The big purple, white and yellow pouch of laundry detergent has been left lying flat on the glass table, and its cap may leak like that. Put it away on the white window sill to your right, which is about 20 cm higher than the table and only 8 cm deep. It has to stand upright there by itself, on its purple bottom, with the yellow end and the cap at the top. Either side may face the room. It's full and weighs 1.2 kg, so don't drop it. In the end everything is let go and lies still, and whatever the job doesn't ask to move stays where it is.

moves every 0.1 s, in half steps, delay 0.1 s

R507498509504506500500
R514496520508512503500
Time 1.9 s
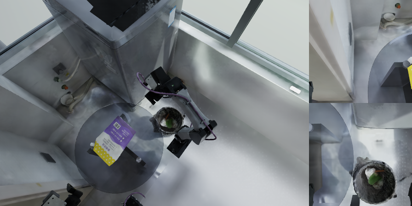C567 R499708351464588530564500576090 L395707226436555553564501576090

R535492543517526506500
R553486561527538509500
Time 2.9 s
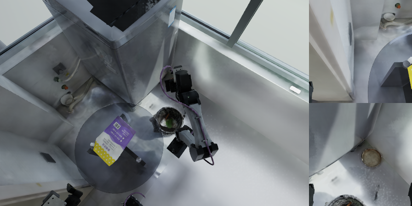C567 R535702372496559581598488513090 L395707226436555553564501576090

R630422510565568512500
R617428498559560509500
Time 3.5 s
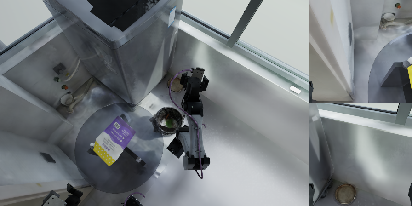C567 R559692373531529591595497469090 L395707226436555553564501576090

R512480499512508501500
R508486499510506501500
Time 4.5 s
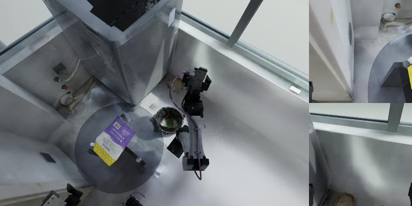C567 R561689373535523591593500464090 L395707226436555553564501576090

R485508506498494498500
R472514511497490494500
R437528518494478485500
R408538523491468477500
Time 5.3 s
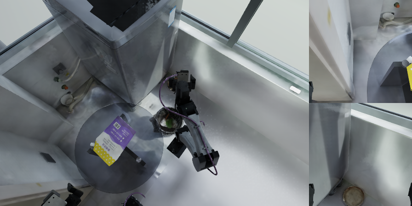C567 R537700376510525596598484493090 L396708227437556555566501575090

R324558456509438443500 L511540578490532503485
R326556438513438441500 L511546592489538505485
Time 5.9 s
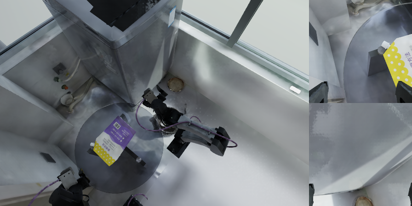C567 R493718358464525590572446544090 L402723249461566564587504549058

R404514397532454470500 L520556652491566511476
R410514398532456472500 L523554660493570511484
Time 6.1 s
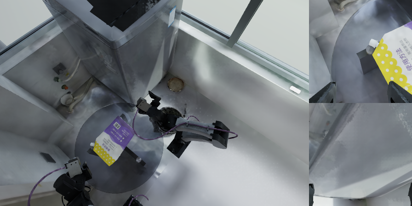C567 R484721349452523585559437550090 L404732260472571565594506535042

R411530386532456470500 L523542670497572512477
R413544376532454466500 L525538674499574510485
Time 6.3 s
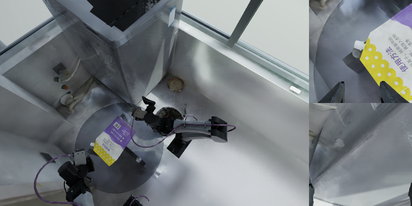C567 R476724340442521579547429553090 L406740271484575564598506517027

R422562365535452462500 L528540669497574508477
R431570360537450460500 L532546663495574505484
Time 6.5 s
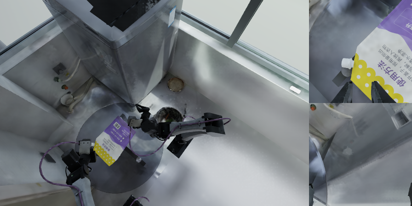C567 R468729329433522571531421553090 L408745285495577564600507499011

R449578357541450461500 L538552648494572503500
R461582358543452463500 L542556632490570501500
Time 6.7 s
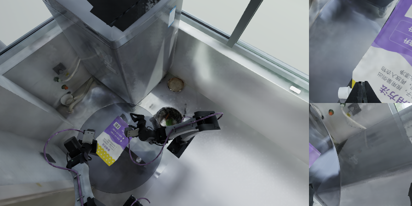C567 R462738314424525560509413548090 L409751302507579562597509477000

R480580367544454467500 L543558612488564497500
R491578378544458469500 L543556596486560496500
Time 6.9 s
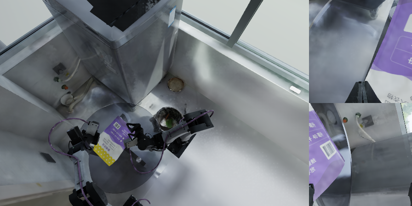C567 R460744305420527553496409541090 L410754311513580559593510466000

R502566400539464477500 L543552574485552494500
R507558414537468480500 L543546558485546492500
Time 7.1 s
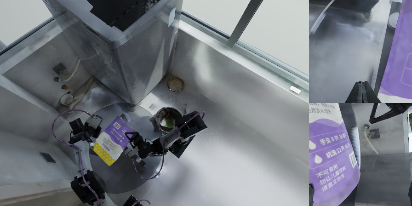C567 R460752295416530546483406530090 L411758321520581555588510453000

R509542441528478485500 L540538531485534490500
R509530459523484491500 L537530513485526490500
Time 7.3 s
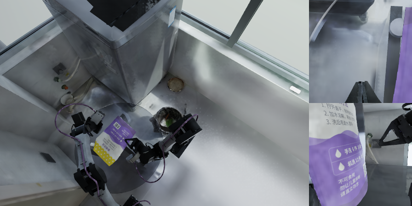C567 R460758287414531539474405519090 L413762329526582551581510442000

R507514479515492496500 L531522492485518488500
R505508491510496497500 L526514487489512489500
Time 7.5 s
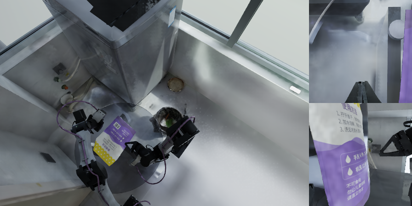C567 R461759285413531538473405516090 L414763329527583548579509440000

R504504497508498497500 L524512485491508489500
R504504497506500497500 L522512489493506489500
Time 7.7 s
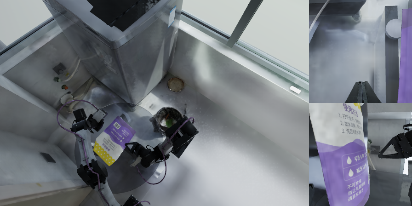C567 R461759284412530538473405515090 L415763328529584545578507438000

R504506499507500495500 L519510492497504490500
R504506499507500495500 L517508496497504492500
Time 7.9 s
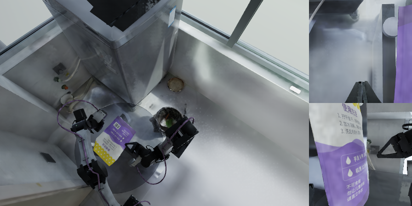C567 R461758284412530538474405515090 L415763328530584545578506437000

R504508499507500495500 L514508498499504492500
R502506498506500497500 L510508497497502494500
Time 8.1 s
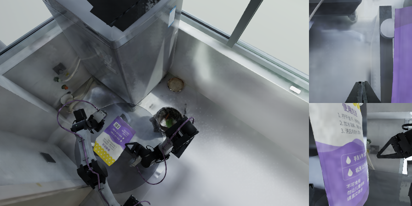C567 R461759284413530538473405514090 L416764328532584544577504437000

R500506498 L506506499
R500504500
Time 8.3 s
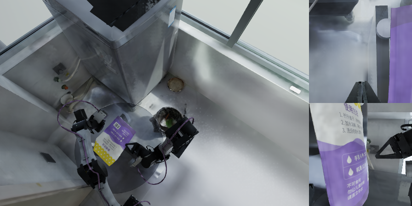C567 R461759284413530538473405512090 L417765327533584543577502436000

L502496502
L500494504
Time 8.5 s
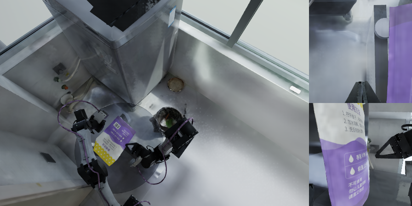C567 R461760284413530539472405511090 L417765327534584543577501436000

L500494504
L498496502
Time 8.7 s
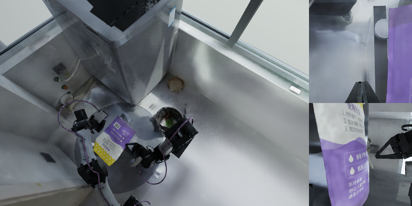C567 R461760284413530539472405511090 L417764328534584543577502436000

hold
hold
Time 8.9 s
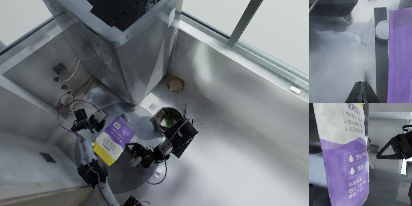C567 R461760284413530539472405511090 L417764328534584543577502436000

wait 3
R494508501 L502510498
R492518503 L504518497498502500500
R485534510 L511532493496504498500
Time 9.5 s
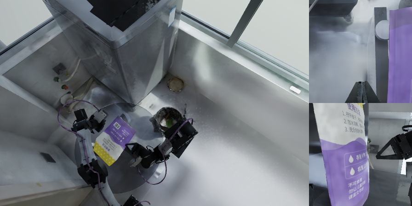C567 R461761284413531539471405510090 L417766327534584542577501436000

R476540515 L515536494498506498500
R467536520494498503500 L519544492499506496500
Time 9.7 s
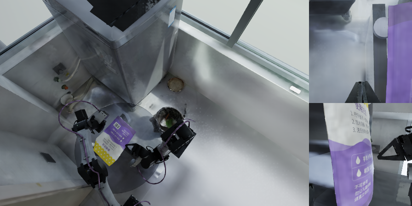C567 R461764285414531540470405509090 L418767327535584542577500436000

R463526520493496505500 L521544491499506496500
R451508524491496509500 L519526496502504498500
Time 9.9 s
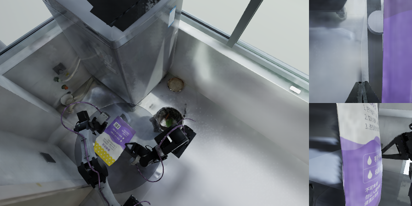C567 R459769288415532541468406509090 L419772325537585539576497435000

R440498529491494509500 L514512500506504501500
R437500539493492505500 L512500501508504501500
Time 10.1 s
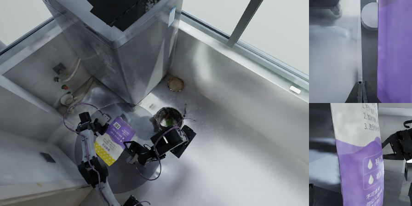C567 R455769290415531542471405511090 L420776324538585538576495435000

R437502541496490501500 L514492498508502501500
R444502531498490502500 L519488492
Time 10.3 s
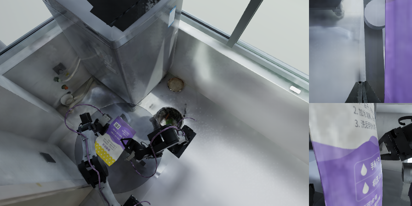C567 R449769296415531543472405512090 L420779325537584540575498434000

R451502524498488500500 L522490489
R459502519498488500500 L524494487
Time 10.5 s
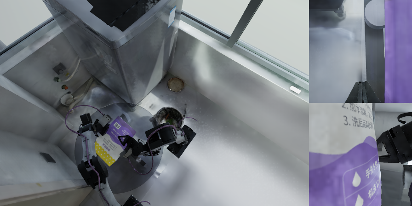C567 R446769298414531542472405512090 L420779325536584542575501434000

R457502525498492500500 L528500483
R456502529 L531502478495504495500
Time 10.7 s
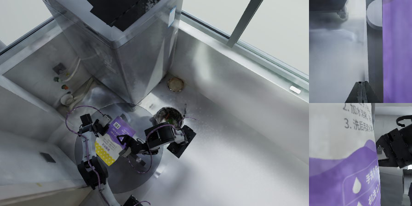C567 R444769299414531540472405512090 L420779325535583543575503434000

R458502531 L535506474491502495500
R466502528 L538506470489504493500
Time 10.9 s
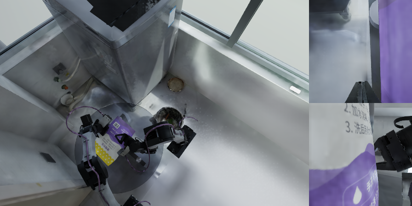C567 R441769300413531539472405513090 L419780326533583546576506435000

R469502526 L542508467487504490500
R475502525 L545506465485504488500
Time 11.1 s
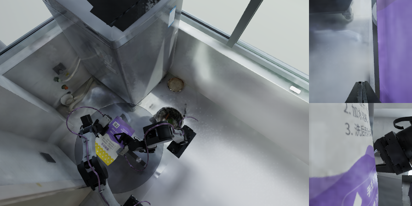C567 R440769301413531538471405512090 L419780326532582546576507435000

R479502522 L547506463483504488500
R483502520 L547506463483504488500
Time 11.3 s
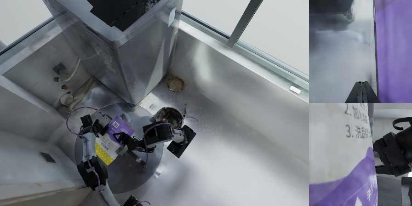C567 R439769301413531537471405512090 L419780326532582547576508435000

R488502519 L547506463484504486500
R488502519500500500460 L547504463482504486500
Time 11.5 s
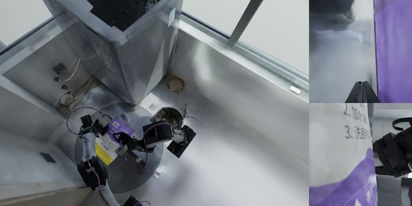C567 R438769302413531537471405512090 L419780326531582548576509435000

R488502519500500500460 L547504463482504486500
R485488520501502506460 L547506463482504486500
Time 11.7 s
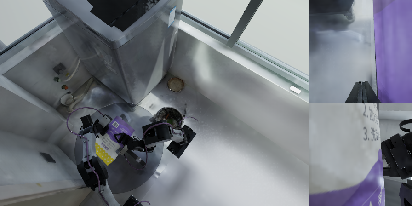C567 R439772301414535536467406512064 L419780326531582548576509435000

R482472518500504514460 L547506463482504486500
R482470518500504514460 L547506465482504486500
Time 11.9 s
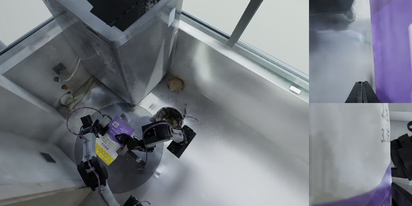C567 R439774302414536536465407512052 L419780326531582548576509435000

R484470518500504514460 L547504465482504486500
R484470518500504514460 L547504465482504486500
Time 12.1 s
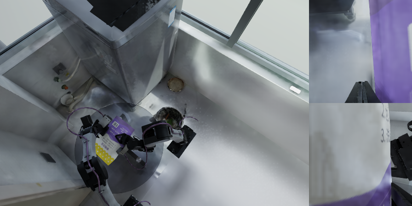C567 R439774302414536536465407512051 L419780326531582548576509435000

R484470518500506514460 L547506465482504486500
R490464517501506512490 L530482465484502486500
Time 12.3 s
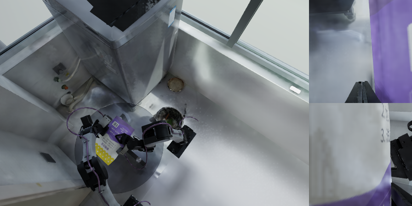C567 R439774302414536536465407511051 L419780326531582548576509435000

R496456518501504512490 L514458465485502488500
R510442517501504510490 L491414461487500490500
R524428517501506508490 L465374453491496493500
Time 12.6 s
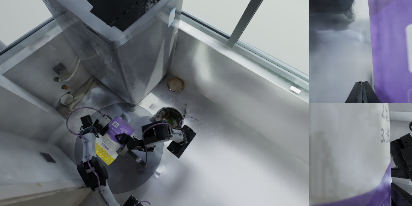C567 R439774302414537535465407512051 L419779326531583547576508435000

R540414519501506508490 L444348433496494500500
R544400518504506513490 L421336422505490509500
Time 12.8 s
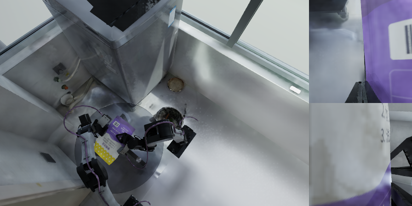C567 R442772302415540535462408512051 L420772322535584542575501434000

R534386516501506522490 L390328398510488519500
R523372513500506530490 L378328380511488528500
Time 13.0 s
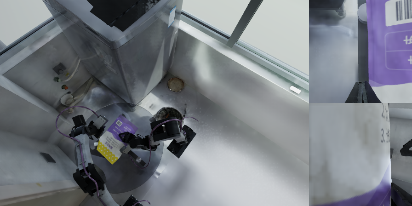C567 R447770303417543535458410512051 L416761316534584542577500436000

R508352517486510547490 L381350366506490531500
R497332522474516561490 L388374363504490533500
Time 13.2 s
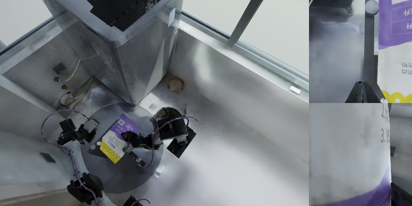C567 R453768304419547536454412511051 L406743304528584547580507440000

R490306533452524581490 L405402373500492532500
R483280540433532601490 L416418383498492532500
